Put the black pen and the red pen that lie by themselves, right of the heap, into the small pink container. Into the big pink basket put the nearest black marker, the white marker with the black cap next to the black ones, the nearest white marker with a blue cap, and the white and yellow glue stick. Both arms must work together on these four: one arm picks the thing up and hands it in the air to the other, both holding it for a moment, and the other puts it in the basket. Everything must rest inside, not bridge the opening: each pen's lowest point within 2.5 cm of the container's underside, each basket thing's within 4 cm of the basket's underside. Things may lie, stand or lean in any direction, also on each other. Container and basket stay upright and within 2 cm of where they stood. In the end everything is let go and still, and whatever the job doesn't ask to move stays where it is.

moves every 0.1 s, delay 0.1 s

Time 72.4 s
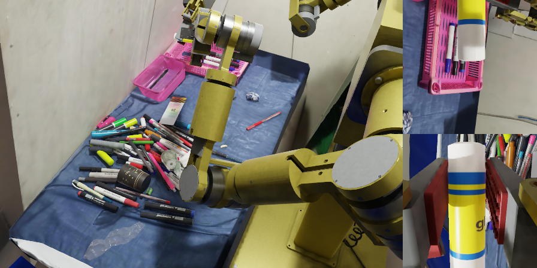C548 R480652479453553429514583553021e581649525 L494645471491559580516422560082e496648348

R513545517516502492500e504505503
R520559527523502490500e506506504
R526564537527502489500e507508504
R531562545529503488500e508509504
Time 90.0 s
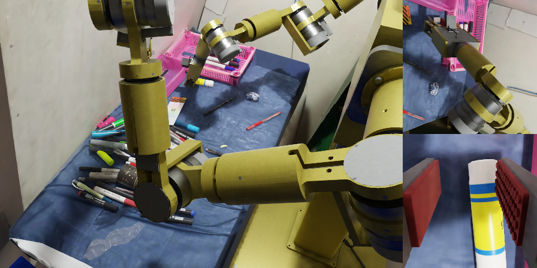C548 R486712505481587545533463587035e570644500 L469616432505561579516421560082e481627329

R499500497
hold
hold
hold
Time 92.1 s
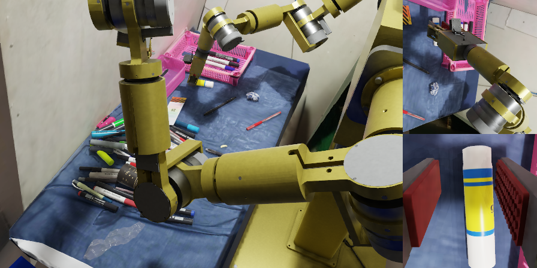C548 R489709503482591536528470591035e571644504 L469615432505561579516421560082e481627329

R505499501497499499500
R505499501497498499500
R505500501497499499500
R505500501498499499500
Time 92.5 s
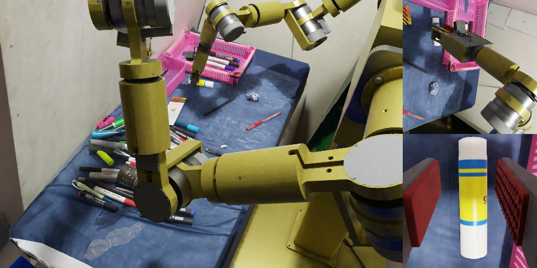C548 R491708503482593531526474593035e572646508 L469615432505561579516421560082e481627329

R504500501498499499500e501498510
R503500501498499499500e500497511
R503499502498499499500
R503500501
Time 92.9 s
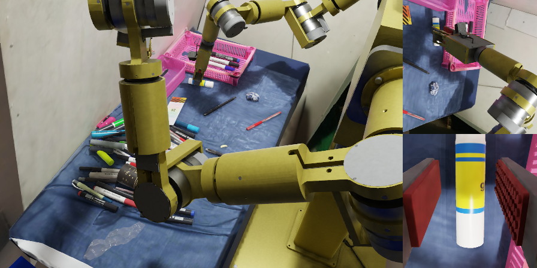C548 R493708503484595527524477594035e572646511 L469615432505561579516421560082e481627329

R503500501
R502500501499499500500
R502500501
R503501501
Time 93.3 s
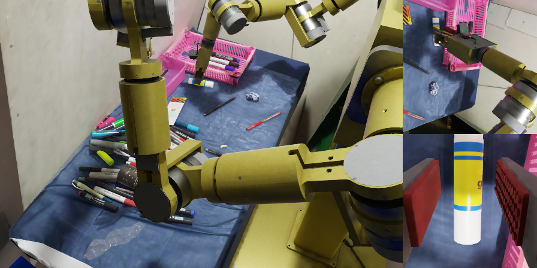C548 R494708504483595526523478595035e573646513 L469615432505561579516421560082e481627329

R502501500499500499500
R502500500
R502499500
R503500500499499500500
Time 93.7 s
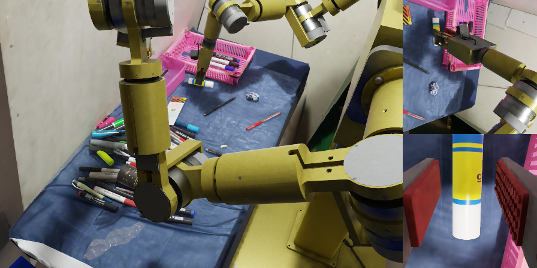C548 R495708504484596525523479595035e574647513 L469615432505561579516421560082e481627329

R502500501e501499507
R502501501
R503501502
hold
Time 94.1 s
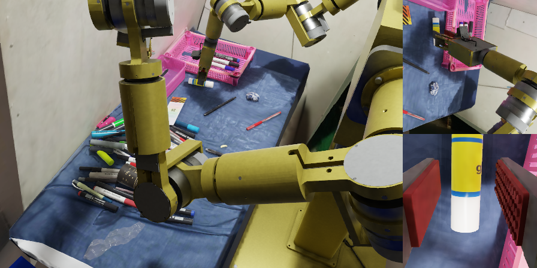C548 R496709504485596523522480596035e574647515 L469615432505561579516421560082e481627329

hold
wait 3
R500505501499502499500
R499509501499503499500
R499509501
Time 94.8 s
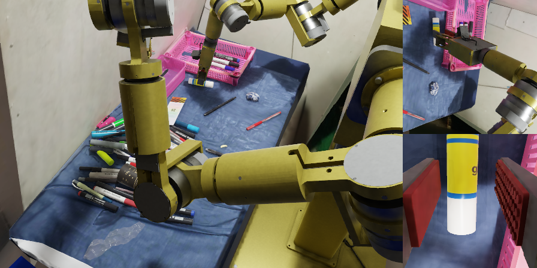C548 R496710505486596524523480595035e574647515 L469615432505561579516421560082e481627329

R499508501
R499507501
R500506501
R500504501
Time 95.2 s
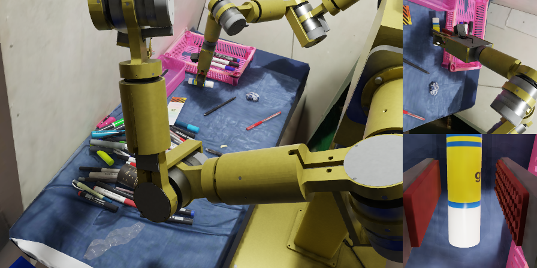C548 R496713505486596523524481595035e574647515 L469615432505561579516421560082e481627329

R500503501
R500502500500500500482
R500501500500500500482
R500500500500500500490
